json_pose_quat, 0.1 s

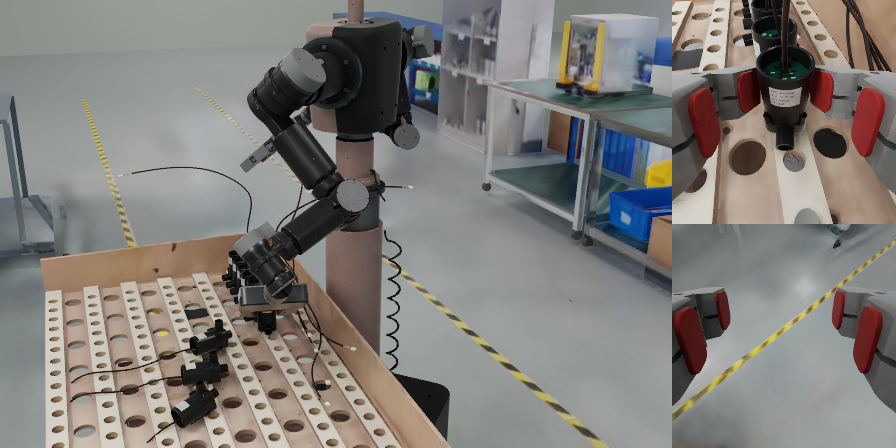R 536 -405 193, 76 1 -65, 2 -100 1, 106. L 92 343 62, 47 -69 -54, -84 -53 -5, 40. Base. Camera -725 1818 896, 37 -86 -34, -92 -39 0
{"right": {"position": [0.536, -0.405, 0.193], "rotation": [0.001, -0.909, -0.009, -0.416], "gripper": 0.106}, "left": {"position": [0.092, 0.343, 0.062], "rotation": [0.211, 0.763, -0.434, 0.429], "gripper": 0.040}, "base": [0.000, 0.000, 0.000]}

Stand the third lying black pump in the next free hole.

{"right": {"position": [0.537, -0.405, 0.193], "rotation": [0.001, -0.909, -0.010, -0.416]}, "left": {"position": [0.091, 0.342, 0.062], "rotation": [0.225, 0.749, -0.458, 0.423]}, "base": [0.000, 0.000, 0.002]}
